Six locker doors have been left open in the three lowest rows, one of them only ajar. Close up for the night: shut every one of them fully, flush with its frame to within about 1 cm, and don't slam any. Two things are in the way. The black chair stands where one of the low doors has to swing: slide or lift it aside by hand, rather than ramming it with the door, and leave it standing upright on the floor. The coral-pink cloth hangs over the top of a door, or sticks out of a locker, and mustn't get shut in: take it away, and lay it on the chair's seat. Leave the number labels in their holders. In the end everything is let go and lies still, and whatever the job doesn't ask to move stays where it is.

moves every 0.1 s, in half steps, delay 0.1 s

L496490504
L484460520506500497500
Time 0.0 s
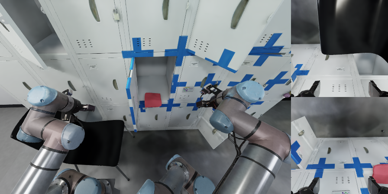C547 R588639356500587549400500501087 L409642355501589546400500502088

L462414542513502495500
L433358568523502491500
L397306590536502494500
L409334574530502495500
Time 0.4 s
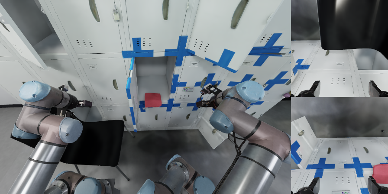C547 R588639356500587549400500501087 L404631360504586551400503503088

L376304582538502500500
L342280580545502507500
L366320563537502508500
L329294559544502515500
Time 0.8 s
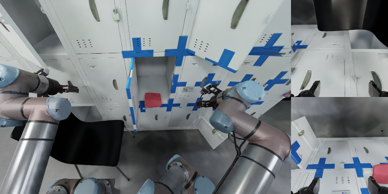C547 R588639356500587549400500501087 L388607370504577564400502504088

L369348538534502514500
L338326530539502522500
L315312516541500530500
L348348508533500525500
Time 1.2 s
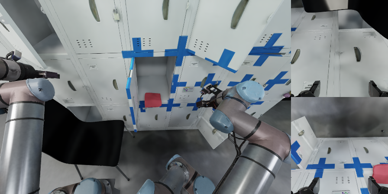C547 R588639356500587549400500501087 L373589375501567574400496505088

L339346497533498529500
L352364488529498529500
L376388485523498526500
L412420487516498518500
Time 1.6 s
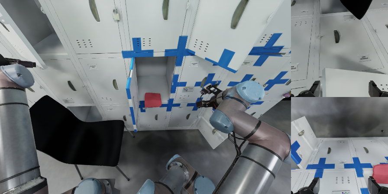C547 R588639356500587549400500501087 L354571375493556583401484503088

L445452490509498513500
L471474495505500508500
L486486498
L494492499
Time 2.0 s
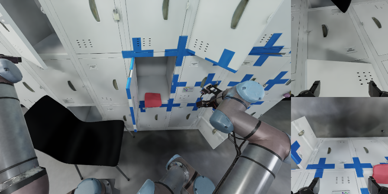C547 R588639356500587549400500501087 L345563374489551585403477502088

L496496498
hold
hold
hold
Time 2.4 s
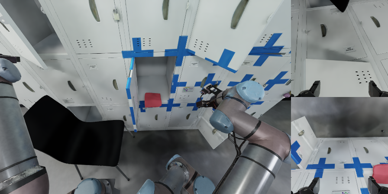C547 R588639356500587549400500501087 L345563374489551585403477502088

hold
R500496502
R503482506500506498500
R505460511500512496500
R508430519501520492500
R509402529503528488500
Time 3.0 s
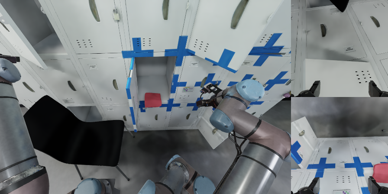C547 R589637356502587549400500503087 L344563374489551586403476502088

R508372539506536485500
R505348548512544485500
R500326556521550486500
R493310563529552487500
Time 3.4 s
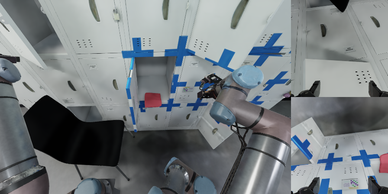C547 R590624360513586549402506517087 L344563374489551585403477502088

R485298566537554490500
R475294567544552493500
R468298562546550499500
R464310556549546503500
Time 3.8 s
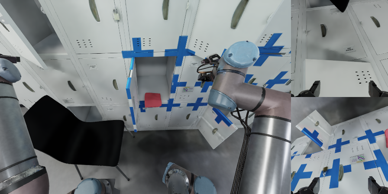C547 R588600368529578556408506539087 L344563374489551585403477502088

R463330546547540505500
R466360536541532506500
R473396525531524505500
R482432516521516504500
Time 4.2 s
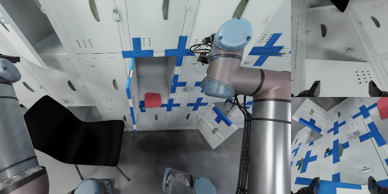C547 R584580374538567563416496555087 L345563374489551585403477502088

R489460509512508503500
R492478505506504501500
R496488502
R498494500
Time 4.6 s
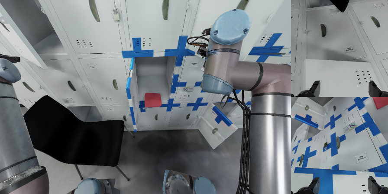C547 R582573376541563566419492558087 L345563374489551585403477502088

R500496500
hold
hold
R511498505502500498460 L507498507502498498460
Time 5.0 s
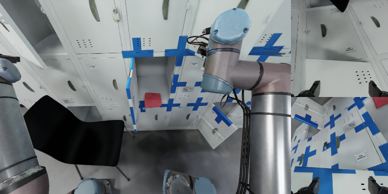C547 R582573376541563566419491558087 L345563374489551585403477502088

R523500510504498496460 L514498515502498498460
R534500512505498493460 L520498520504498498460
R540502516505496493490 L525500523
R544500517505496493460 L527500525504498498460
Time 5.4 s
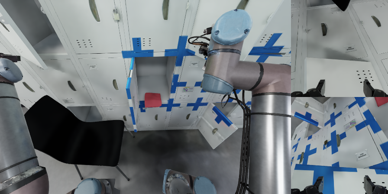C547 R584573377542562567419492558068 L346563375489550586403477501065

R544500517505496493460 L527500527504496498460
R546500517507496491460 L527500527504496498460
R542500516505496493460 L525500525504496498460
R542502518505496493461 L525500525504496498466
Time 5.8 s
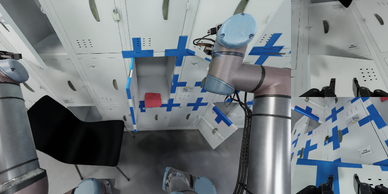C547 R590572379542558569418493556025 L349563379488549586402478499019

R540502520505496493475 L525500527502498498481
R541502524505496493488 L525500527502498498492
R543502524505494491493 L523500530502498498493
R543502526505494491500 L523500530504498498500
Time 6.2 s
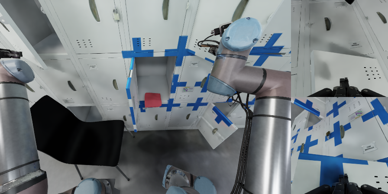C547 R594572381543556571417494555001 L352563381488548587402479498001

R545502527507496491500 L524500532
R545504527507496491500 L524500532504496498500
R541504524505496493500 L521502530
R541504526505496493500 L521502530
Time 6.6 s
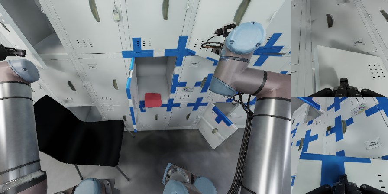C547 R600572384543552574415496553000 L355562385487547587402480497000

R541504528505496493500 L519502530502498498500
R541504530505498493500 L522502534502498498500
R542504532505498493500 L520502536504498496500
R542504532505498493500 L520502538
